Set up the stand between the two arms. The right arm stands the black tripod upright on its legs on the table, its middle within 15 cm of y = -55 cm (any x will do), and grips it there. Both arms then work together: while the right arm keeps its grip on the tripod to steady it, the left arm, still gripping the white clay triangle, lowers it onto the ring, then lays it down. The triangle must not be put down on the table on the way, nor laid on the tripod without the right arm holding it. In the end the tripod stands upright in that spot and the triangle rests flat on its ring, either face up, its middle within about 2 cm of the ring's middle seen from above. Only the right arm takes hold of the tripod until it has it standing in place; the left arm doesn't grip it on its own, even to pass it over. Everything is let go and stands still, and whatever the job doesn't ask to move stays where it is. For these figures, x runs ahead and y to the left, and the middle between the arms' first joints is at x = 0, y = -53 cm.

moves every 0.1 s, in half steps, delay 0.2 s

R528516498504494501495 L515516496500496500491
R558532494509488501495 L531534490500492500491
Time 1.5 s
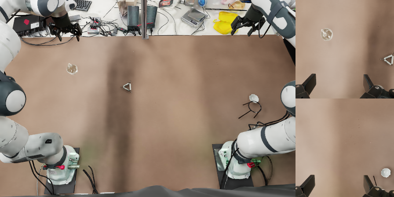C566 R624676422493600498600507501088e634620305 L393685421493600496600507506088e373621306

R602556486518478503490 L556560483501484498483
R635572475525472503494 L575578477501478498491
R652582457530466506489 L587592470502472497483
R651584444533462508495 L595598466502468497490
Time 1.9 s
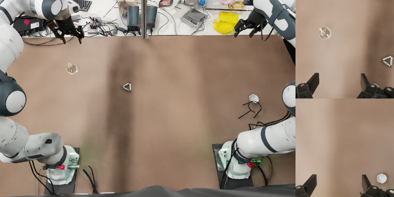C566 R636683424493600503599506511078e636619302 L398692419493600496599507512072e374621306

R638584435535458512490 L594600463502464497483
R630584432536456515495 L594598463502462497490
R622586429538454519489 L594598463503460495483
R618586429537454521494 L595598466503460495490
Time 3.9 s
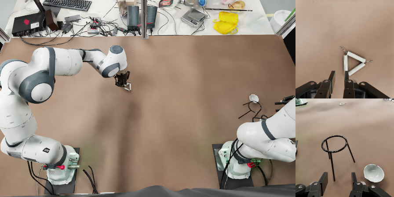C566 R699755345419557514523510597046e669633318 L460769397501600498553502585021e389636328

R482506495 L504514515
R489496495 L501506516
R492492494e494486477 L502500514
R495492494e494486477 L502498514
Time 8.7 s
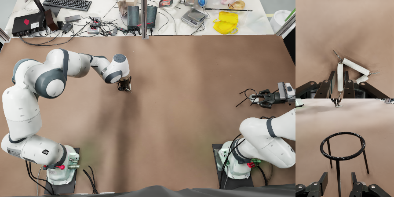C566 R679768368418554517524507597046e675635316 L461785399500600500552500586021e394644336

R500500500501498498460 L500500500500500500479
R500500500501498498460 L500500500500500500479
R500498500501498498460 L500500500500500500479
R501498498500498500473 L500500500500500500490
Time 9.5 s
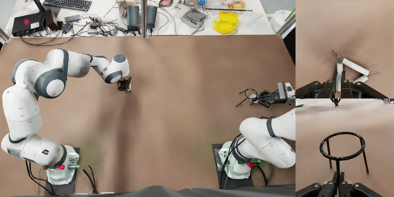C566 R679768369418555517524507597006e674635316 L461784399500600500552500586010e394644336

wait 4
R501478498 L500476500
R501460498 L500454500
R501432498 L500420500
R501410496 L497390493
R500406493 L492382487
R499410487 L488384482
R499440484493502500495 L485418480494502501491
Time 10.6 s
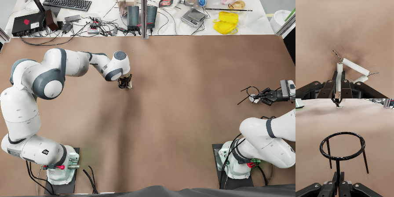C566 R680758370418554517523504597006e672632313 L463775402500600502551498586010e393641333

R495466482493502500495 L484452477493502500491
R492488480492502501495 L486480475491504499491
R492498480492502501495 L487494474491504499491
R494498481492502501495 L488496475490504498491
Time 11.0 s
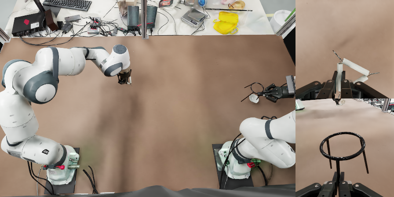C566 R680751371418555518523503597006e668629310 L462765402499600504551497586010e391636328

R497498483492502501495 L490494476491504499491
R496496488494500501495 L489492480494502498491
R499494492 L492490487
R498494496 L494490491
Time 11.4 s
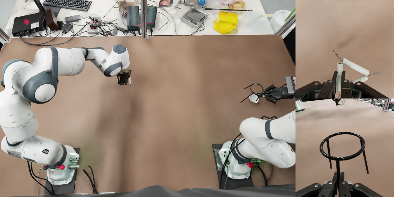C566 R680752369418555517524506597006e667628310 L462766400499600500551500586010e391636328

R498494499 L496492495
L498494496
hold
hold
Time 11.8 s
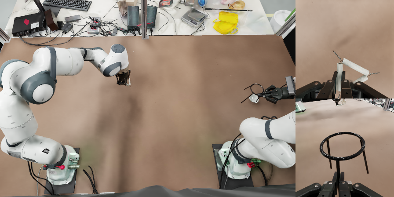C566 R680751369418555516524507597006e667628309 L461764399500600500552500586010e390635327

hold
L502502504
L502502504
L502502504
L502502504
L502502504
L502502504
L502502504
R468502504 L509494501
R435502509500498500495 L516486499
R383502518500494500495 L527476497
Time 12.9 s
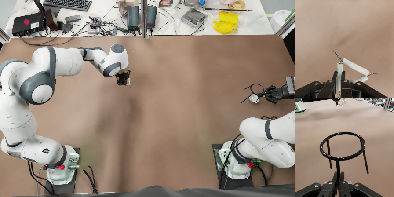C566 R679751368418554516523507597006e666628309 L461764399500600500552500586010e390634326

R344500528501492498495 L533466494
R318498537502494497495 L541454490500498500491
R308496537502494494495 L545446488
R309496532502496494495 L549440486500494503491
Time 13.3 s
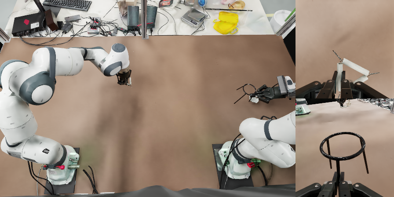C566 R660751370415552510517508598006e660625308 L464761398501600500552500585010e390634326

R313496530502496494495 L552436485500492503491
R317496528503496495495 L553436483500492503491
R320498531502496497495 L555436485500492503491
R320498531502494497495 L554438486502492501491
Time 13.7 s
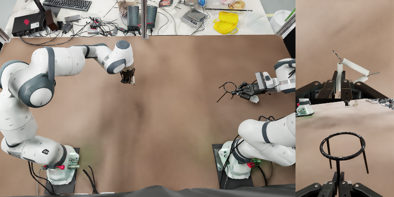C566 R631751374415553504510508599006e649622307 L471753396501600500551500586010e392633324

R322498532502494497495 L552440488500492500491
R321498533502494497495 L552440488500492500491
R321498533502494497495 L550440488499492502491
R319498535501494498495 L552440488500490503491
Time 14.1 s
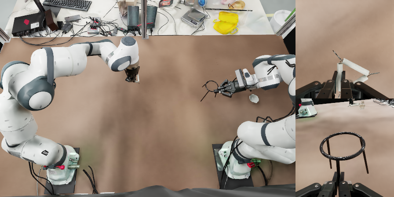C566 R603751377416553498503507600006e641621307 L479744394501600500550500587010e394632322

R318498537501492498495 L552438488500490503491
R317496543500492500495 L555440487502490501491
R313498548500494503495 L556440490500490500491
R308502551499494504495 L556442490500490500491
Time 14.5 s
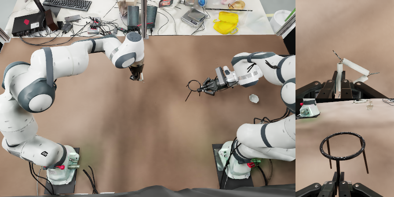C566 R576750378417556492495507600006e634621309 L486735392500600500548500588010e396632320

R307508553499494504495 L555444492499490502491
R304510553498496506495 L557448491499490502491
R300510556497496508495 L565452491499492502491
R304522553497498508495 L572470492500492500491
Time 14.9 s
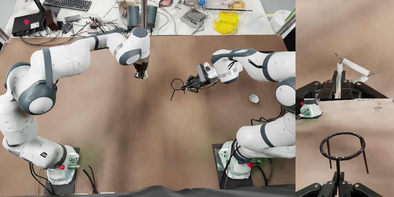C566 R550750381419557487488506599006e630624316 L492726389500600500546500589010e398633319

R307534553495498507495 L578488493500490500491
R354566545495500507495 L564526499499490502491
R399592537495502507495e461590615 L550556506500490503491
R445592530495502504495e473576591 L531578515500492503491
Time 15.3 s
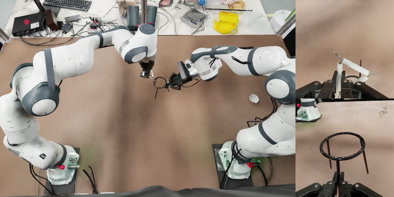C566 R524751385419556483483505598006e625631328 L502720385502600499544500590010e401635320

R473578528 L521586522503492502491
R484556526 L515584528506492502491
R487540522 L510580524508494503491
R486532517 L506572519509494504491
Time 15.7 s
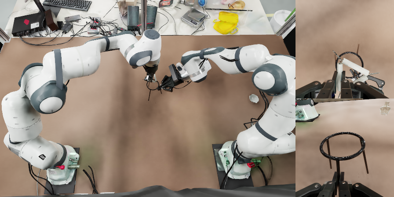C566 R519763387419555481483509598006e622639338 L505731384502600496542503591010e405638323

R485532514 L504564515509496504491
R486534512 L504556515510496502491
R488538511 L503550517510496502491
R488534511 L501536516510496502491
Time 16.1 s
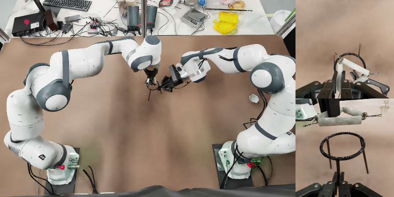C566 R519765388418555481483508598006e622641341 L505740385501600495542504591010e406641326

R485528511 L501524516510496502491
R485524511 L501516516510496502491
R485520511 L501510516509496504491
R486520510 L501510516509496504491
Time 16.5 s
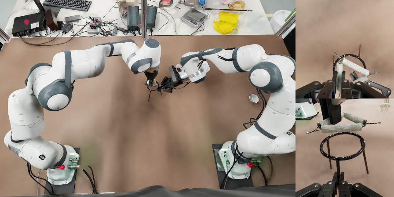C566 R519767388418555481483509598006e622642342 L505743385502600496542503591010e407642326

R488518511 L502510514509496504491
R487518508 L505510511506498502491
R490512508 L505508506
R494506505 L501506506
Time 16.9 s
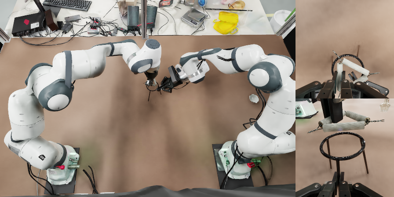C566 R518768388419555482483507598006e622643343 L505744386500600499540501591010e407642326

R499506504 L501504506
R502506501
R503506500
R503506500
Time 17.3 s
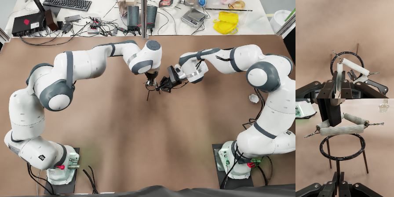C566 R517768389418554483484507598006e621644343 L505745387500600500540500592010e407643326

R503506500
R503506500
R503506500
R503506500
R503506500
R503506500
R503506500
R503506500
R503506500 L498514496
R503506500 L496524495
R503506500 L495532494
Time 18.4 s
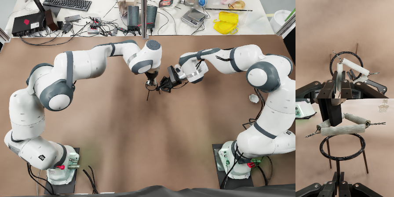C566 R516768389418554483484507598006e621644343 L506745387500600500540500592010e408643327

R503506500 L496530495
R503506500 L493528495
R503506500 L492524497
R503506500 L492522497
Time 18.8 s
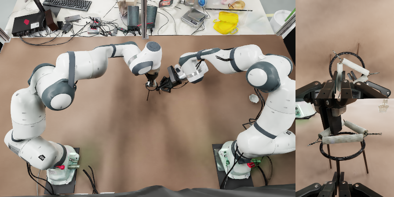C566 R516768389418554483484507598006e621644343 L506749387500600498540501592010e408644328

R503506500 L491516496
R503506500 L490516498
R503506500 L490518498
R503506500 L490516498
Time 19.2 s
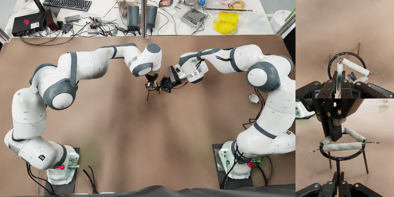C566 R516768389418554483484507598006e621644343 L506751386500600498541502591010e409645328

R503506500 L490512498
R503506500 L490510498
R503506500 L490510498
R503506500 L490510498
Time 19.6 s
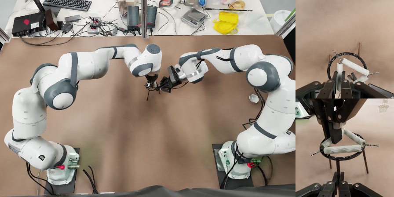C566 R516768389418554483484507598006e621644343 L506752387500600498541501591010e409646329

R503506500 L490510498
R503506500 L488508496
R503506500 L488508496
R503506500 L488508496
R503506500 L488508496
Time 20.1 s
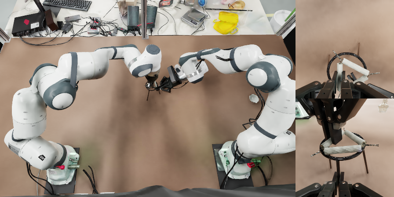C566 R516768389418554483484507598006e621644343 L506752387501600499541500591010e409645328

R503506500 L488508496
R503506500 L488508496
R503506500 L488508496
R503506500 L488508496
R503506500 L488502496
R503506500 L488496496
R503506500 L488496496500498503514
R503506500 L488494496500498503509
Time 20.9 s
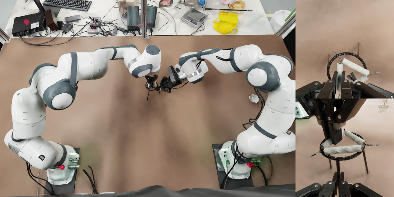C566 R516768389418554483484507598006e621644343 L506752387502600500541500591010e408645328

R503506500 L490494498500500503509
R503506500 L490494498
R503506500 L496476499
R503506500 L500462500
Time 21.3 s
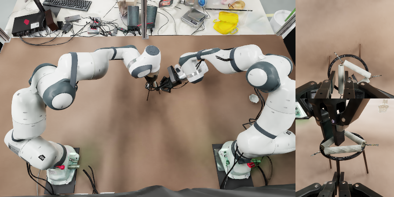C566 R516768389418554483484507598006e621644343 L505754386500600499540501592018e408645328

R503506500500502500540 L496438499
R503506500500502500540 L491418496
R504506498500500500540 L475392490499500502508
R501496496499498502526 L461372485496500502508
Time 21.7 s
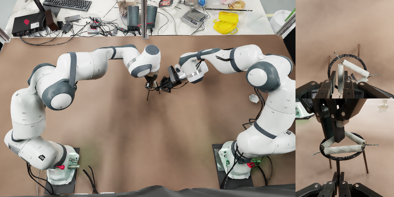C566 R517769390418555484485507599021e621644344 L505750387501600501540499592018e407643326

R518472503499500502513 L456374479494500501522
R535454510 L454386475493502500515
R566434514 L464424475491504499514
R591418513 L476460476490504498500
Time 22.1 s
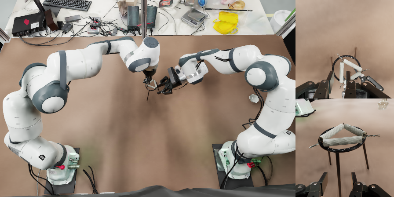C566 R518771390418555484485507599046e622644344 L501733388499600504538497592037e404637322

R603416503 L487484476490504498500
R603422492497494498500 L496494478490506498500
R575444479496494495500 L499494480490506498500
R548462470495494494500 L503490482491506496500
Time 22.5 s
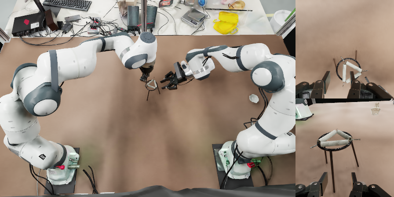C566 R528762397416553487487504599046e626640340 L497729387498600504538497593040e401634319

R527478465493494493500 L500488486492504497500
R515486464493494493500 L499490492494502498500
R515486469492494494500 L498490496
R512486472493494495500 L498492499
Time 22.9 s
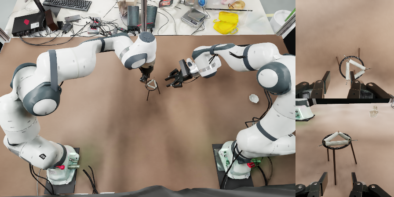C566 R533759396416553487487504599046e628636337 L498729385500600500540500592040e400634319

R512484476495496497500 L500496500
R510486485
R510490492
R507494497
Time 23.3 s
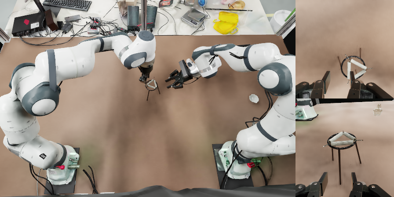C566 R534758393418554484484506599046e628635335 L497728384500600499540500592040e400633319

hold
R499502502
R496504502
R495504504
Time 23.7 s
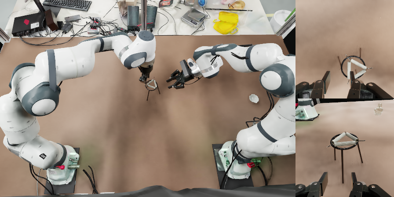C566 R535757392418555483485507599046e628634333 L497728384500600499540500592040e400633319

R495504504
R495504504
R497504505
R497504505
R497504505
R497504505
R497504505
R495502507
R498500506
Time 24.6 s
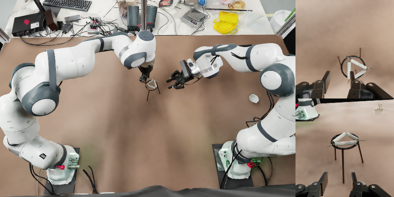C566 R535757392418554483484507599046e628634334 L497728384500600499540500592040e400633319

R499500504
hold
hold
hold
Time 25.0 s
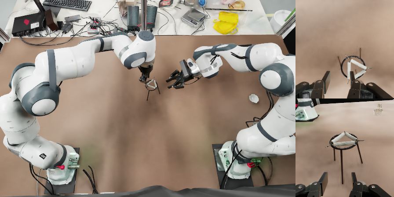C566 R534757393417554483485507599046e628635334 L497728385500600499540500592040e400633319

hold
hold
hold
hold
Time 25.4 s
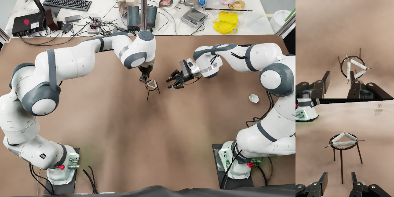C566 R534757393417554483485507599046e628635334 L497728385500600499540500592040e400633319

done
